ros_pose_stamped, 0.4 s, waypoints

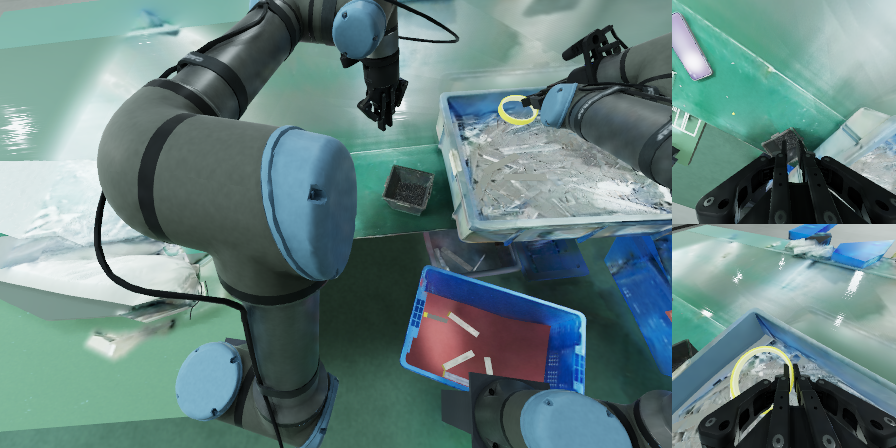R 715 -324 176, 45 45 -77, 70 -71 -1, 9. L 598 29 196, -13 -13 -98, 72 -70 0, 18. Camera 27 32 775, 44 12 -89, 13 -99 -7
right_pose: {position: {x: 0.7149, y: -0.3241, z: 0.1758}, orientation: {x: -0.871, y: -0.354, z: -0.314, w: 0.133}}
right_gripper: {position: 0.0088}
left_pose: {position: {x: 0.5978, y: 0.0292, z: 0.1956}, orientation: {x: 0.917, y: 0.387, z: -0.088, w: 0.036}}
left_gripper: {position: 0.0179}

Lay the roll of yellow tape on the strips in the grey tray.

right_pose: {position: {x: 0.7201, y: -0.3385, z: 0.0943}, orientation: {x: -0.871, y: -0.354, z: -0.314, w: 0.133}}
right_gripper: {position: 0.0000}
left_pose: {position: {x: 0.5875, y: 0.1408, z: 0.1401}, orientation: {x: 0.917, y: 0.395, z: -0.047, w: 0.017}}
